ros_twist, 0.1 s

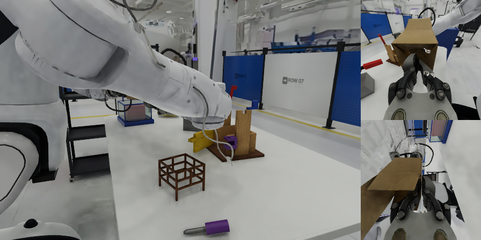R 321 -44 155, -32 94 -7, 0 -7 -100, 2. L 292 24 182, 33 -94 9, -94 -33 2, 0. Camera 161 -746 267, 33 91 -24, 94 -34 0

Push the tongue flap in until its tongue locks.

right_twist: {linear: {x: 0.000, y: 0.000, z: 0.000}, angular: {x: 0.00, y: 0.00, z: 0.00}}
right_gripper: {position: 0.000}
left_twist: {linear: {x: -0.006, y: 0.016, z: -0.008}, angular: {x: 0.00, y: 0.00, z: 0.00}}
left_gripper: {position: 0.000}
